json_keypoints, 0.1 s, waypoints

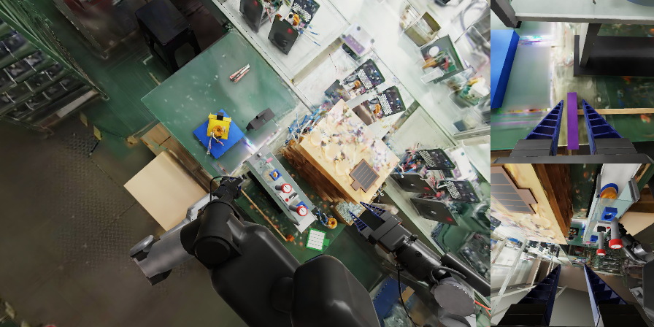R 363 -88 444, 17 69 -70, -98 7 -17, 48. L 167 234 32, 66 -3 -75, -3 -100 2, 39. Camera 75 312 1058, 18 -4 -98, 71 -68 16
{"right": {"points": [342.7, -171.0, 528.2, 396.8, -90.5, 449.7, 329.9, -85.8, 437.9]}, "left": {"points": [88.8, 238.4, 122.1, 166.6, 204.6, 32.3, 168.3, 263.9, 31.0]}}

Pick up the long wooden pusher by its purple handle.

{"right": {"points": [342.7, -170.9, 528.0, 396.1, -90.4, 449.4, 330.6, -85.7, 437.9]}, "left": {"points": [92.4, 238.9, 116.8, 169.2, 203.9, 26.4, 171.5, 263.9, 25.0]}}
